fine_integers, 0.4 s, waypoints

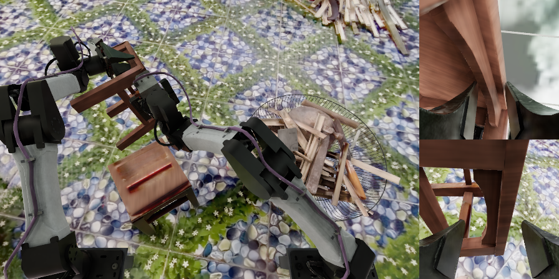R 500 185 406, 86 47 -17, 50 -84 21, 75. L 608 263 460, 52 -85 -9, 10 -4 99, 35. Camera 23 4 986, 47 -1 -88, 0 -100 2
50009,18454,40621,-21282,-7913,-18892,7532,60802,26345,46006,15969,5088,3724,3474

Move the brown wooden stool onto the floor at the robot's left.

51703,19514,38407,-22071,-8250,-17876,7620,60857,26426,45823,15971,5106,3768,0
